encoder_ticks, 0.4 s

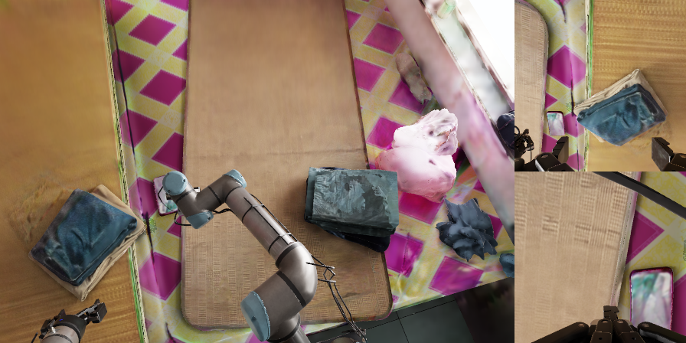R joints 111 -45 63 -117 -95 27, 720 67 130, 19 -2 -98, 10 99 0, 0. L joints 72 -127 112 -103 -81 -16, 374 390 451, 49 0 -87, 0 100 0, 87. Camera 174 -13 1632, 35 -13 -93, -29 -96 3
3314,1534,2765,711,967,2355,0,2865,608,3317,876,1122,1866,87

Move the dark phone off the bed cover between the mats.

3331,1621,2639,751,967,2354,42,2865,608,3317,876,1122,1866,87
